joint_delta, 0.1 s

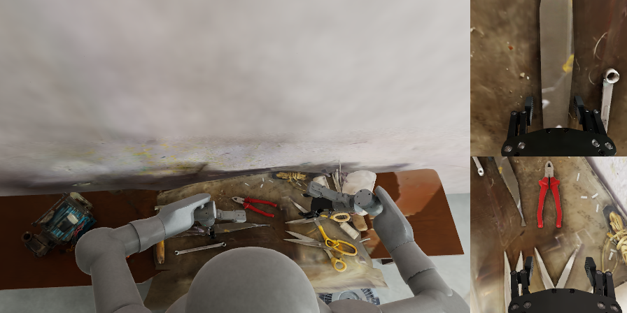R joints 20 61 -42 -84 24 8 52, 403 -256 151, 22 63 -75, 94 -34 0, 68. L joints -57 25 103 -77 -24 48 -34, 362 95 20, 0 -7 -100, -100 -6 0, 53. Camera 61 15 1352, 42 -2 -91, -4 -100 0

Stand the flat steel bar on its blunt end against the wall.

R500500500500500500500501 L505496502508501496503501
